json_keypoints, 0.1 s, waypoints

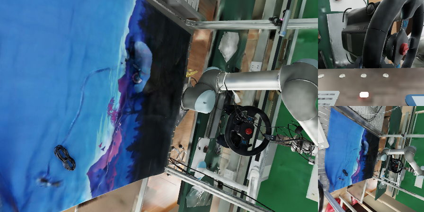R 133 328 388, 0 -1 -100, -14 -99 1, 31. Camera -45 -990 577, 10 81 -58, -18 59 79
{"arm": {"points": [132.3, 328.5, 508.4, 136.2, 353.0, 388.3, 129.1, 302.7, 388.5]}}

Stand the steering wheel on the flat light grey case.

{"arm": {"points": [130.7, 349.3, 498.6, 132.5, 358.1, 378.5, 129.0, 338.4, 378.7]}}
